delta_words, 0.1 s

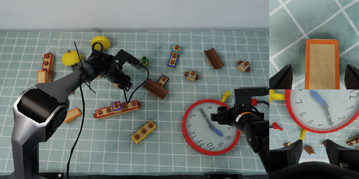R 295 714 239, 2 85 52, -100 4 -2, 47. L -62 832 406, 16 97 19, 79 -1 -61, 54. Camera 852, 0 92 40, 100 0 0

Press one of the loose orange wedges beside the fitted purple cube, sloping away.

R right 2 up 8 away 3 tipaway 2 open 1 L right 2 tipaway 1 open 1
